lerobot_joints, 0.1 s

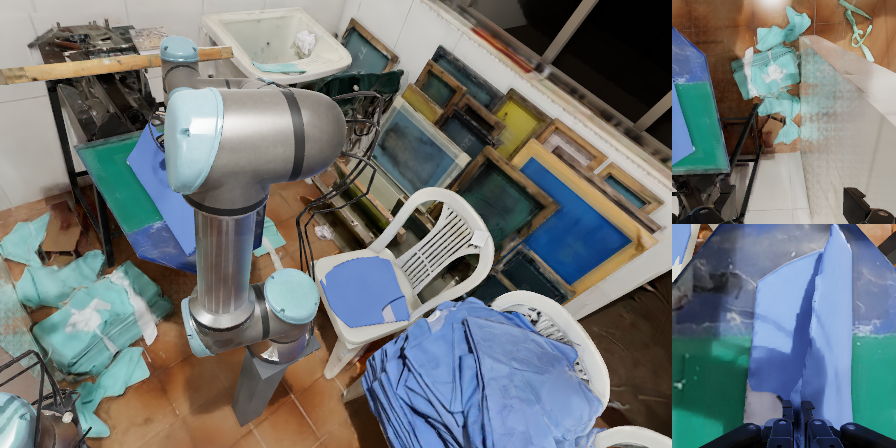R joints 78 -83 113 -121 -90 -18, 511 -219 140, 1 0 -100, -11 99 0, 9. L joints 43 -125 110 -94 -69 -45, 377 180 422, 46 3 -89, -3 100 2, 87. Camera -252 43 937, 40 -51 -76, -53 -80 26
{"right_j1.pos": 78.2, "right_j2.pos": -82.5, "right_j3.pos": 112.8, "right_j4.pos": -120.5, "right_j5.pos": -89.8, "right_j6.pos": -17.7, "right_grip.pos": 11, "left_j1.pos": 43.1, "left_j2.pos": -125.2, "left_j3.pos": 110.4, "left_j4.pos": -93.8, "left_j5.pos": -69.4, "left_j6.pos": -44.5, "left_grip.pos": 100}

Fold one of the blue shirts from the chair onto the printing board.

{"right_j1.pos": 71.5, "right_j2.pos": -76.3, "right_j3.pos": 116.7, "right_j4.pos": -130.3, "right_j5.pos": -89.8, "right_j6.pos": -24.4, "right_grip.pos": 0, "left_j1.pos": 43.1, "left_j2.pos": -125.2, "left_j3.pos": 110.4, "left_j4.pos": -93.8, "left_j5.pos": -69.4, "left_j6.pos": -44.5, "left_grip.pos": 100}
